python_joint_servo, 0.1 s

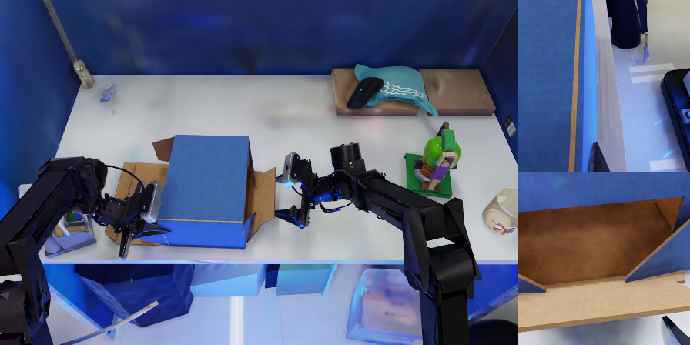R joints 11 130 89 -8 -58 -47, 482 -64 50, 17 89 -42, 98 -19 -1, 87. L joints 0 123 97 -70 52 101, 392 173 87, -8 -80 -60, -99 10 0, 2. Camera -6 3 854, 57 -3 -82, -6 -100 0
right.servo_j([0.196, 2.271, 1.547, -0.146, -1.020, -0.817])
right.gripper.move(0.087)
left.servo_j([0.000, 2.147, 1.687, -1.228, 0.900, 1.757])
left.gripper.move(0.002)

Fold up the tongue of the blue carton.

right.servo_j([0.220, 2.256, 1.529, -0.051, -1.067, -0.746])
right.gripper.move(0.088)
left.gripper.move(0.000)
